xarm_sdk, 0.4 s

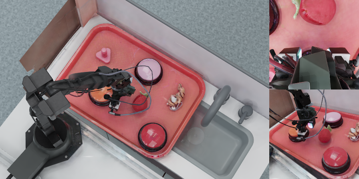R 216 -56 42, 0 0 -100, -92 -39 0, 42. Camera -36 -329 1341, 22 18 -96, 64 -77 0
arm.set_servo_cartesian([216.5, -56.1, 42.5, -180.0, -0.1, -67.2])
arm.set_gripper_position(850)

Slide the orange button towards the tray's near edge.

arm.set_servo_cartesian([203.3, -19.1, 41.2, -180.0, 0.0, -66.7])
